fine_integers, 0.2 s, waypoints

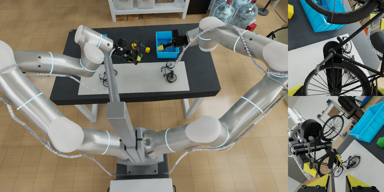R 583 -151 204, -12 98 -16, 61 -5 -79, 16. L 522 9 172, 9 -78 -62, -47 -58 67, 76. Camera -174 -47 1000, 45 1 -89, -3 -100 -2
58252,-15129,20401,-16177,-6472,-3840,1580,52223,930,17226,22085,-4987,3645,7621

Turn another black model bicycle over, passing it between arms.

61398,-12990,22843,-13573,-7007,-3971,1732,54885,1275,19566,19248,-5813,4161,3599
